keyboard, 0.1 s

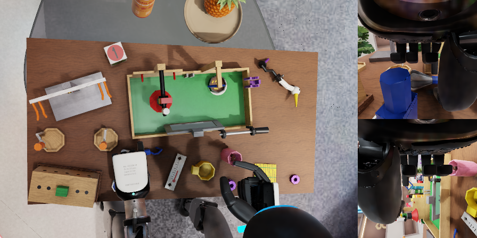R 247 673 -155, -70 17 69, -71 -26 -66, 36, tips -30 -70 206, -29 -123 216, -11 -72 124, 12 -75 124, 33 -86 130. L 51 848 -132, 15 92 36, -12 -34 93, 32, tips 3 77 200, 4 127 207, 10 76 122, 32 81 120, 54 87 122. Camera 1016, 18 98 -5, 98 -18 0

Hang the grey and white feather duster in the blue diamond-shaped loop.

R> x4 L> x2
